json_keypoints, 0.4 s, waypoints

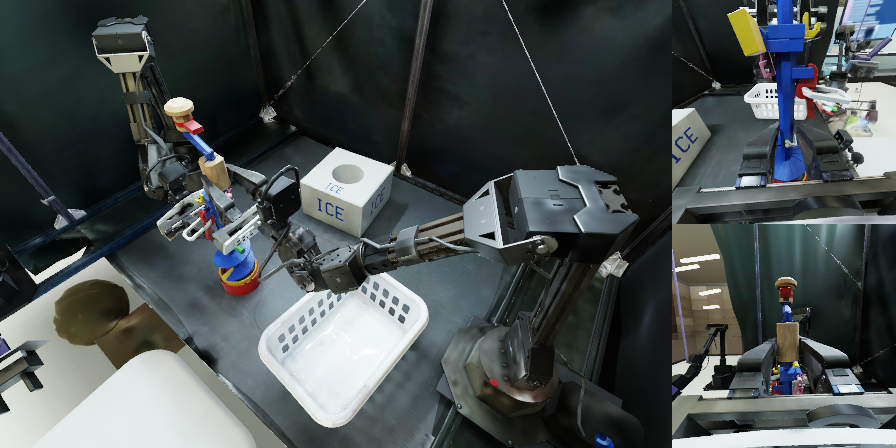R -145 44 337, 0 89 45, 100 0 0, 29. L -144 87 162, 3 -100 -6, -100 -3 1, 18. Camera -345 -354 654, 54 42 -73, 62 -79 0
{"right": {"points": [-145.4, -63.8, 283.4, -169.7, 43.6, 337.2, -120.2, 43.4, 337.1]}, "left": {"points": [-148.0, 207.1, 169.5, -163.2, 86.8, 162.4, -125.1, 88.0, 162.0]}}

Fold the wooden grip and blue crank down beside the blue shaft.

{"right": {"points": [-141.0, -64.0, 286.7, -142.9, 43.4, 341.2, -123.1, 43.5, 338.0]}, "left": {"points": [-148.0, 207.3, 169.2, -154.3, 87.3, 162.4, -134.3, 87.9, 162.2]}}
